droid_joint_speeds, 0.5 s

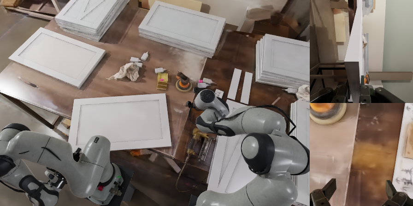R joints -21 31 39 -125 -58 156 57, 576 -72 82, 30 3 -95, 11 -99 1, 88. L joints 98 59 23 -130 -61 76 104, 66 535 7, 100 -10 0, 0 0 100, 17. Camera -43 -15 1203, 44 17 -88, 36 -93 0

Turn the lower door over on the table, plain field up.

[0.08, 0.04, -0.27, 0.10, -0.42, 0.18, 0.41, 0.00, 0.00, 0.00, 0.00, 0.00, 0.00, 0.00, 0.00, 1.00]
